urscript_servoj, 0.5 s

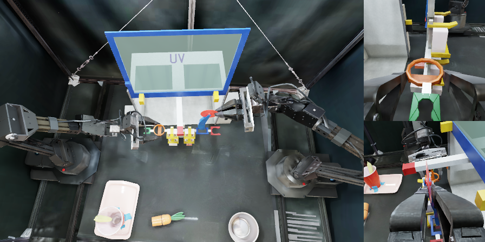R joints -45 -28 41 87 47 -91, 126 -108 335, -7 98 -21, 99 5 -12, 2. L joints 29 -8 65 30 -44 -15, 117 103 159, 13 -96 -26, -99 -12 -2, 46. Camera -192 -4 1000, 39 2 -92, 6 -100 1
servoj([-0.7866, -0.4811, 0.7182, 1.5190, 0.8182, -1.5869]) # right
rq_move(247) # right
servoj([0.5072, -0.1447, 1.1291, 0.5251, -0.7747, -0.2691]) # left
rq_move(67) # left

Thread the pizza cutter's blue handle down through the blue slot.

servoj([-0.7609, -0.4862, 0.7126, 1.5019, 0.7891, -1.5326]) # right
rq_move(255) # right
servoj([0.5095, -0.1240, 1.1250, 0.5197, -0.7851, -0.2697]) # left
rq_move(255) # left
